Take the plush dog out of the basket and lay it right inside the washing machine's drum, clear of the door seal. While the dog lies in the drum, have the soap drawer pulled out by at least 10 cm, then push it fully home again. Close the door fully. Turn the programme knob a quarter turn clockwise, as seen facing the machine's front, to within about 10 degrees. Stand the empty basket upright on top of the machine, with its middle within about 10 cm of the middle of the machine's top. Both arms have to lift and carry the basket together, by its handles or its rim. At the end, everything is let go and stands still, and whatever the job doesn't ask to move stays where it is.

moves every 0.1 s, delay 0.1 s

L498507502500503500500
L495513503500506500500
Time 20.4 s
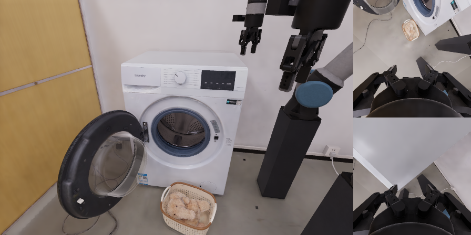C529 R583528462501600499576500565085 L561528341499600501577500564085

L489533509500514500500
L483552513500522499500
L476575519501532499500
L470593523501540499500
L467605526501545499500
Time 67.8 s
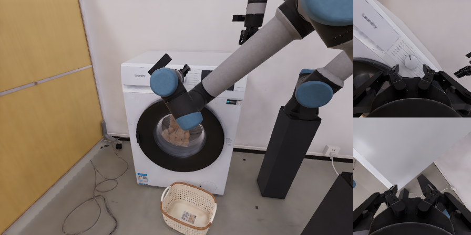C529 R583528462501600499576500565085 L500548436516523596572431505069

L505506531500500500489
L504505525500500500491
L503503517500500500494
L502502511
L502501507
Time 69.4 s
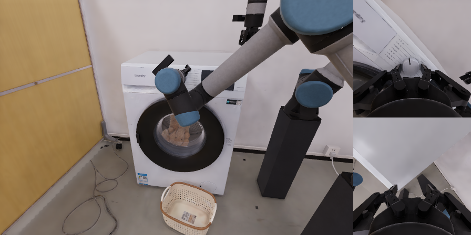C529 R583528462501600499576500565085 L502550445515523596572431505051

L500499499500500500495
hold
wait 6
L500499499501501502490
L500499499501501505490
L500499499502503513490
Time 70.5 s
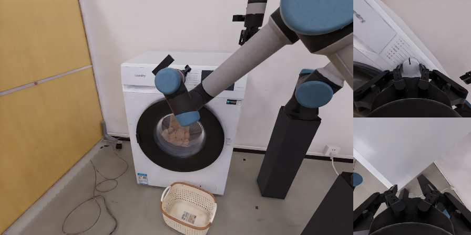C529 R583528462501600499576500565085 L502550445516523596573432505050

L500499499503505521490
L500499499504507531490
L500499499505510540490
L500499499506511547490
L501499499507512551490
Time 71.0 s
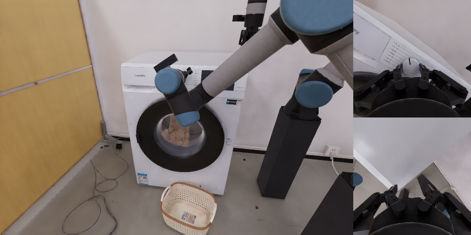C529 R583528462501600499576500565085 L502550445515523596589455497050

L501499499507513553490
L501499499507513554490
L501499499507513555490
L501499499507514555490
L501500499507513555490
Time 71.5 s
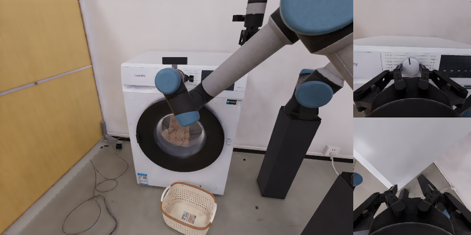C529 R583528462501600499576500565085 L501550445515523596598509482050

L501500499507513554490
L501500499506512549490
L501500499506511544490
L502500499504509534490
L502500499503507526490
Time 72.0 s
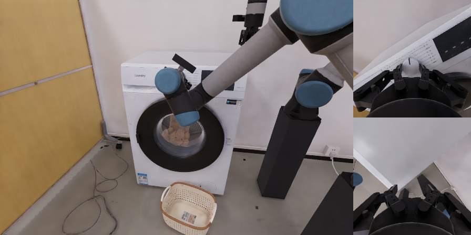C529 R583528462501600499576500565085 L501550445515523596577558474050

L502500499502505516490
L502500499501503509490
L502500499501502505490
hold
hold
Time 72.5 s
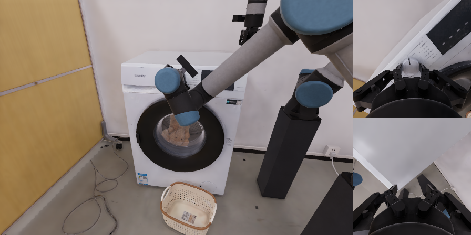C529 R583528462501600499576500565085 L501550445515524596567569473050

L502500499
L502500499
L502500499
L502500499
L502500499
L502500499
L502500499
L502500499
L502500499500500499520
L502500499500500499520
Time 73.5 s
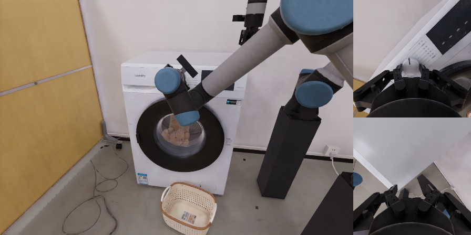C529 R583528462501600499576500565085 L501550445515524596567569473050

L502500499500500499520
L502500499500500500520
L502500499500500500516
hold
hold
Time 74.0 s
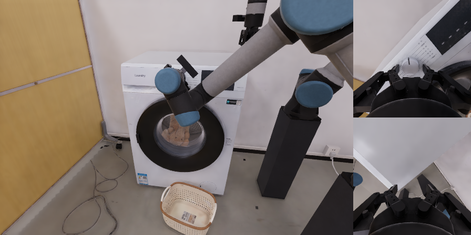C529 R583528462501600499576500565085 L502550444515524596567569473070

hold
hold
hold
hold
hold
R499500494500501501500 L499499497
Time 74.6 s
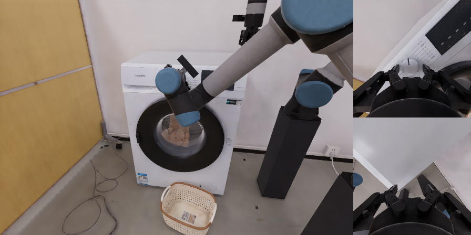C529 R583528462501600499576500565085 L502550444515523596567569473070

R499499488501502501500 L498499494
R497498472501505503500 L497497485
R495498457502508505500 L496495476
R494499447502510507500 L496496471
R494501441503511508500 L495497469
R494505440503512508500 L495503469499499497500
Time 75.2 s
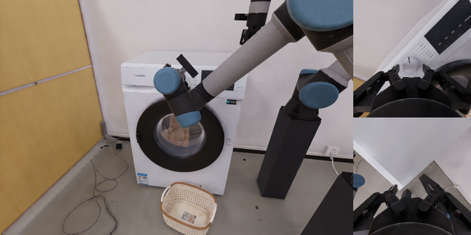C529 R581528452497600501581502559085 L501548439515523596567569473070

R494508440503512508500 L494510471498499496500
R494517438503513508500 L492526473496497493500
R494526435503514509500 L491541474494496490500
R493543432503516510500 L489558475491494487500
R493558431503518510500 L487574474489493484500
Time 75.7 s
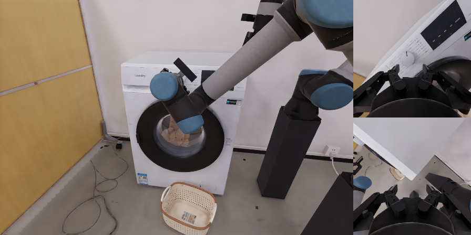C529 R578532434489599506588507548085 L499554431514526596572564472070

R494576434503519510500 L485588473487492481500
R495590437503520510500 L484597471486491480500
R496601444503520509500 L484603470485490479500
R497609449504520509500 L484607469484489478500
R497612455503519509500 L485607469484489479500
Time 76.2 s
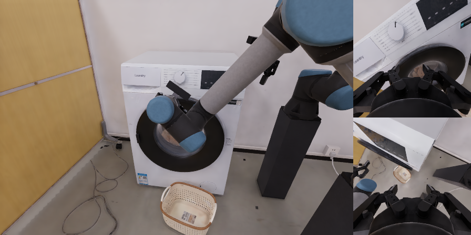C529 R575557415481597512594515530085 L494579423511537592584546471070

R498613460503518508500 L486606469484490479500
R498609465503516508500 L486601471484490480500
R498605469503515507500 L487597472485491482500
R498600473502514506478 L487592473485491483500
R497597475502514506478 L488589474486491484500
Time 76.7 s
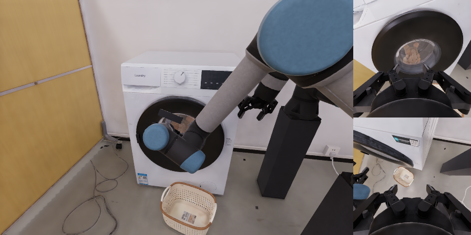C529 R573589404476595519597521513085 L489608415511550586594524475070

R496596477501514506465 L488587474486491485500
R495595478501514505465 L488586474486491485500
R493596478501514505475 L488587474486490485481
R490597478501514505487 L488588473485490485481
R487601478500514505500 L488591472485489485480
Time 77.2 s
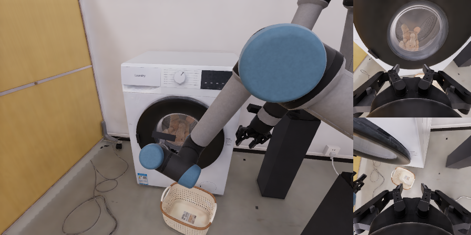C529 R570618397475594524596526499050 L485633408511560579598507481070

R485604479500514505500 L487594471484489485490
R482610480500515505500 L487598469483488485489
R479614481499516505500 L486601468483487485500
R476618482499516505500 L486604467482486486500
R474620484499516504500 L486606466482485486500
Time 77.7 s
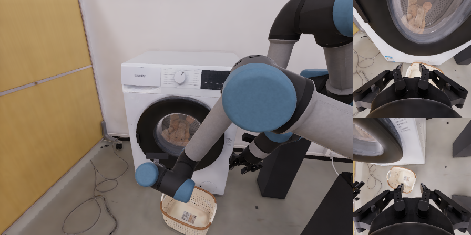C529 R564650391474592528594531484050 L480660399511572569599490494050

R473619486498516504500 L487606466482485487500
R472618487498516503500 L487605466482484487500
R475606490498514503500 L489596469484485489500
R477595492498513502500 L491586472486487490500
R482574495499510502500 L494568478489490493500
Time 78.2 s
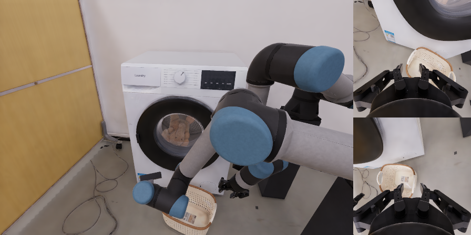C529 R556683387475592530589534469050 L475688391511582557597479512050

R487556497499508501500 L496553482491492494500
R492537499500505500500 L498536488494495496500
R496522500500503500500 L500524492496497497500
R498513501 L502515495498498498500
R500507501 L502510496
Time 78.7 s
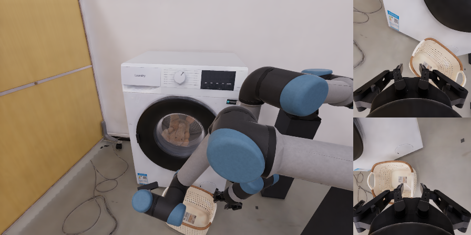C529 R553696386476592531586535463050 L473700387510585551595477519050

R500504501 L503508497
R500503501 L503507497
R500502501 L503506497
L502505498
L501503499
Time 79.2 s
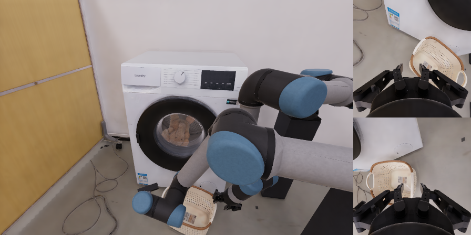C529 R552698386477592531586535463050 L474701386511585551595476520050

hold
hold
hold
L500498501
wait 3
L499498501
L499498501
L499498501
L499498501
R499504502 L499502504
R498508504 L499506507
R496520508 L499517515
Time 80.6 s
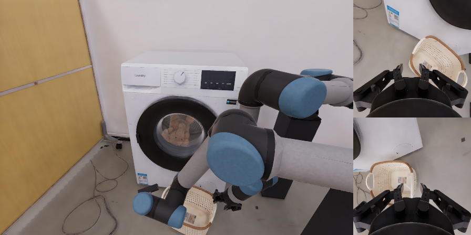C529 R552698386477592532586534463050 L474702386511585551595476520050

R494532512500499500500 L500527522
R492539514 L502536525
R491543515 L504541526
R491540514500499500492 L505539522500500500492
R492536512500500500492 L505536519500500500492
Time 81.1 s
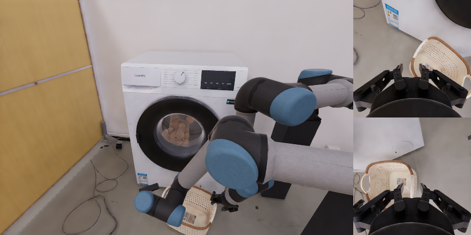C529 R550707390476592532587535464050 L474709393511585551595476520050

R493529510500500500486 L505531515500500500486
R494525508500500500486 L505527512500500500486
R496517505500500500491 L505520508500500500491
R498512503500500500494 L504515505500500500494
R499507502500500500462 L504510502500500500462
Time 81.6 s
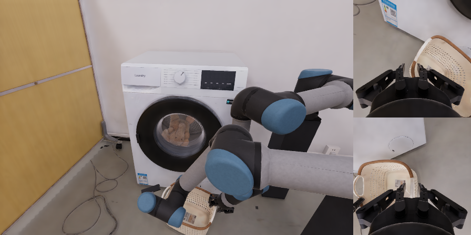C529 R549715392476592532587535464036 L474716397510585551595477520036

R500504501500500500464 L504508501499500499464
R500503501500500500464 L503507500499500499464
R500502500500500500464 L503506499499500499464
R500502500500500500474 L503506499500500499473
R500500500500500500487 L500500500500500500485
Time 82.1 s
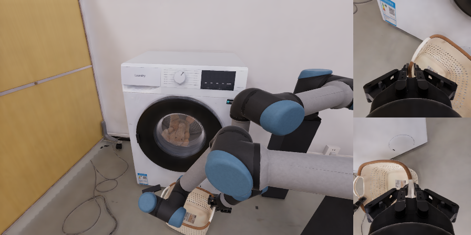C529 R547715393476592532586535464012 L475717398511585551595476520016

R500500500500500500488 L500500500500500500484
R500500500500500500488 L501499499500500500484
hold
R500495498 L501494498
R500489497 L501489496
R500478493 L501478492
R499467490 L500468489
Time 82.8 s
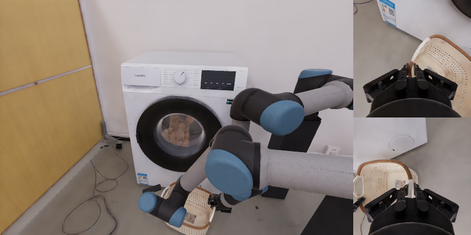C529 R548714393476592532587535464012 L476716398511585551595476520015

R499456487 L500456486
R500447485 L500448483
R501433483500498501490 L502434479500498500490
R503422482 L504423476500497500490
R505412483500496501490 L505412474500496500490
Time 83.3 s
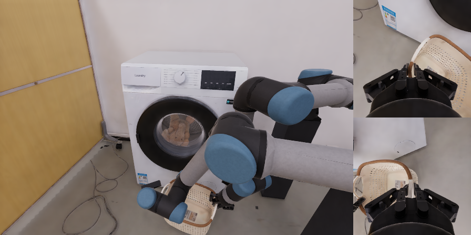C529 R548700389476592532587535465012 L476702393511585551595476520015

R506406484500496501490 L506406473500495501490
R507398488500495501490 L508398475500495501490
R508392491500494501490 L509392478500494501490
R510385498500494501490 L511385482500493500490
R511379503500493500490 L512380485500493500490
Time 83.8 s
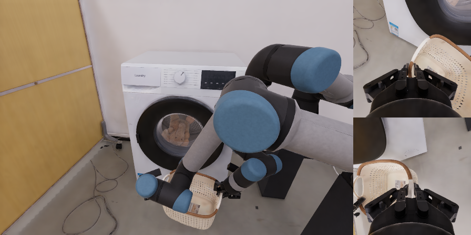C529 R551672385475592531588535469012 L478673387508585552594476525015

R512376507499493500490 L513376488500492500490
R512374509499492500490 L514375489500492500490
R512374510499492501490 L515374490500492500490
R513374511499492501490 L515374491501492500490
R513374512500492501490 L516374491501492500490
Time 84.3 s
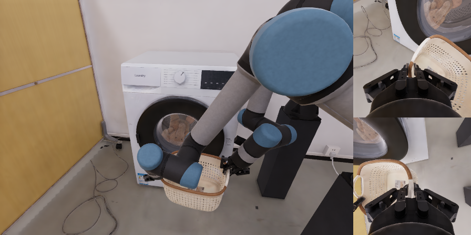C529 R554635388472592529591535476012 L482637384504585552592476532015

R513375512500492501490 L516375491501492500490
R513375512500492501490 L516375491500492500490
R513375512499492500490 L517375491500492500490
R513374512499492500490 L517375491500492500490
R513374513499492500490 L518375491500492500490
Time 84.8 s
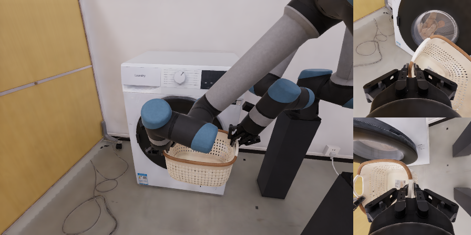C529 R557598391470592526592535484012 L485600381500585552589476539016

R513374513499493501490 L519374492500492500490
R513374513499493501490 L519374492500492500490
R513373513500493501490 L519374492500492500490
R512373513500492501490 L519374493500492500490
R512372513500492501490 L519373493500492500490
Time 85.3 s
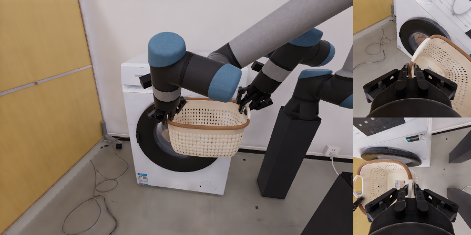C529 R561562395468592524593535491012 L490563379495585552585476547016

R512371514499492501490 L519373493500492500490
R512371513499492501490 L519373494501492500490
R512371513499492501490 L520373494501492500490
R512372514499492501490 L520374495501492500490
R512373514499492501490 L520374495500492500490
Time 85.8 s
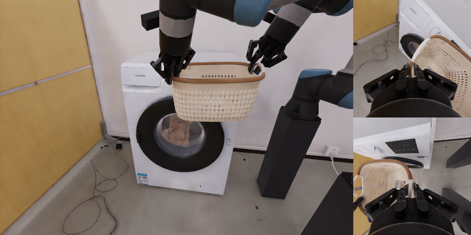C529 R564525399467592521594535499012 L494526377491585551581476554016

R509386521499493501490 L517387503500493500490
R506398527499493501490 L514399511500493501490
R500421542499494501490 L508422527500494501490
R495440555500494501490 L503441541500494501490
R490461567500495501490 L497462555501495500490
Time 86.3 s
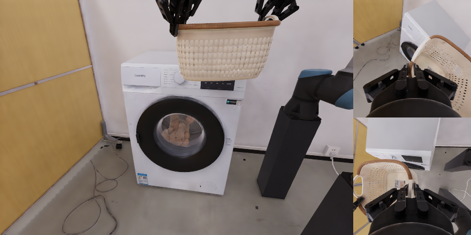C529 R565495407465592518594534506012 L498496380487585550577477560016

R487476575500495501490 L493478565501496500490
R484487580499496501490 L490489571501496500490
R483494582499496501490 L489497574500496500490
R482498583499496501490 L488500576500496500490
R482500584500496501490 L487502577500496500490
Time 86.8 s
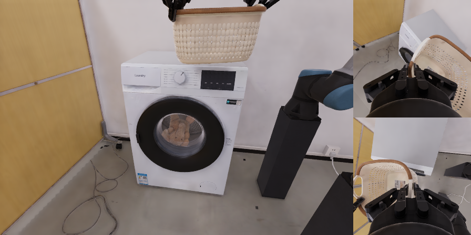C529 R562490430465592516594534510012 L495491400484585550574477563015

R481501586500496502490 L486503579500496500490
R480501587500496502490 L486503581500496500490
R479501591500496502490 L485504584500496500490
R479502595500496501490 L485504587500496499490
R477502601500495501490 L483505593501496499490
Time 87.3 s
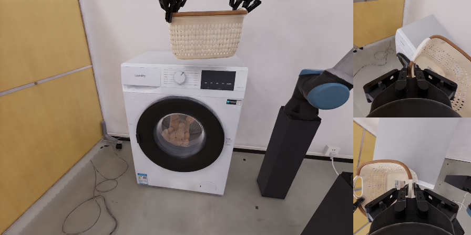C529 R556491460464592515593534514012 L491492426482585549571477567015

R476502607500495501490 L482506598501495499490
R474502612500495501490 L481506603501495500490
R473502616500494501490 L481506606500495500490
R473502615500494501490 L481506605500495500490
R474502613500494501490 L482506602500495500490
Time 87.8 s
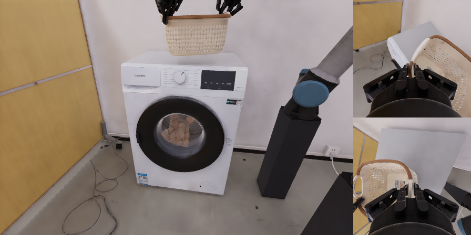C529 R550493490463592513592534519012 L487493453480585548568476570015

R477502600500495501490 L484506591500495500490
R480502587500496501490 L486506579500496500490
R485507565500497501490 L490511559500497500490
R489513547 L493517543
R493517529 L496522526
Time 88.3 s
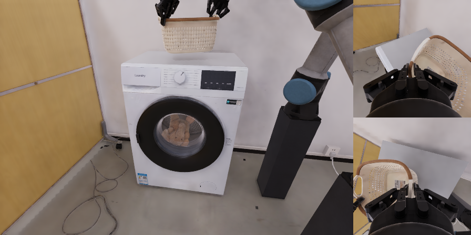C529 R545495517463592511591534523012 L483495478477585548565476573015

R495520516 L498525515
R497519508 L499523508
R498517503 L499522504
R499514501 L500519502
R499511500 L500515500
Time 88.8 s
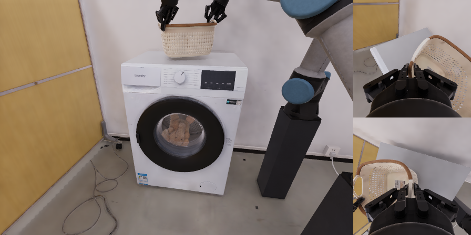C529 R544500521462592511591534523012 L482501481477585548564476573015

R499507499 L500510500
R499504499 L501506499
L501503499
L501502499
L501502498
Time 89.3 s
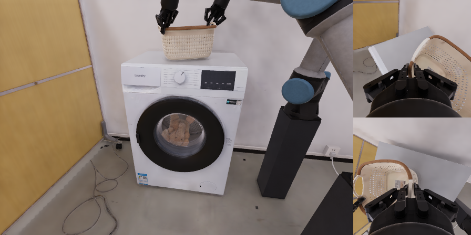C529 R544502521462592511591535523012 L482503482477585548564476573015

L501502498
L501501498
L501501498
R500499498 L501501498
R500499498 L501501498
R500499498 L501501498
R500499498 L501501498
R500499498 L501501498
R500499498500500501533 L501501498499500499530
R500499498500500501533 L501501498499500499530
R500498498500500501533 L501501498499500499530
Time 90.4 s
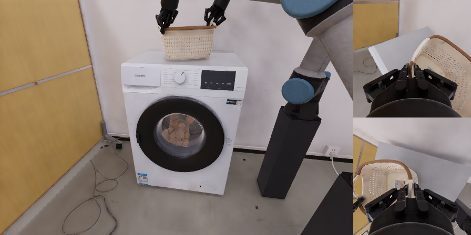C529 R544503521462592511591535523012 L482503482477585548564477573015

R500498498500500500533 L501502499500500499530
R500498499500500500527 L501502499500500500525
R501499499500500500512 L500501500500500500510
hold
hold
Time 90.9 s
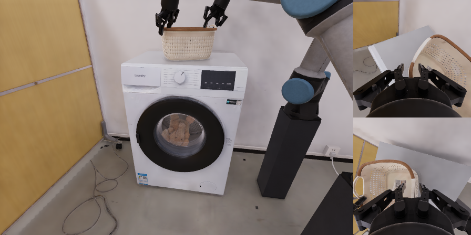C529 R543502521461592511591535523045 L483504481478585547564477573045

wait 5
R502496500 L501494497
R504491500 L503490495
R509477499 L506478488
R514464497 L510466482
R519454496 L512457476
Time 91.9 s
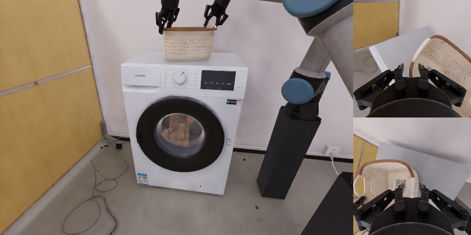C529 R545499520462592511591535523045 L483501480478585547564477573044

R522447495 L514450473
R519453496 L512455475
R516461496 L510461479
R511473497 L507473485
R506483498 L505482490
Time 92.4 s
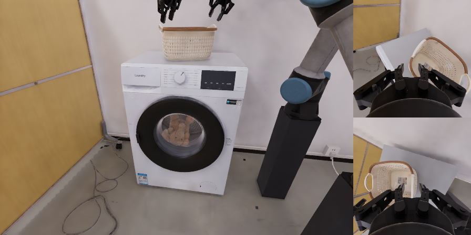C529 R550486519462592511591535523045 L487489473478585547564477573044

R503490499 L503489494
R501494500 L502493496
R500497500 L501495498
R500498501 L501496498
L500496498
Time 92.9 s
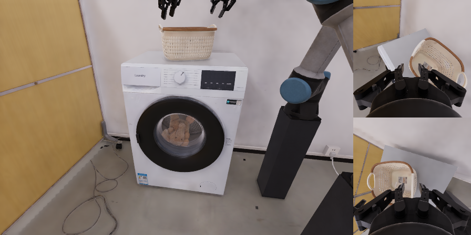C529 R551484519462592511591535523045 L487487472478585547564477573044

L500497499
hold
hold
hold
hold
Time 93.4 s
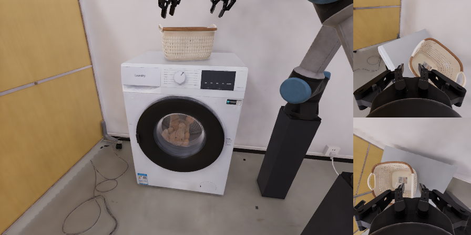C529 R551484519461592511591535523045 L487486472477585547564477573044

hold
hold
hold
hold
hold
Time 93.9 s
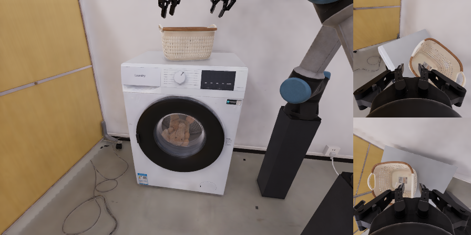C529 R551484519461592511591535523045 L487486472477585547564477573044

hold
hold
hold
hold
hold
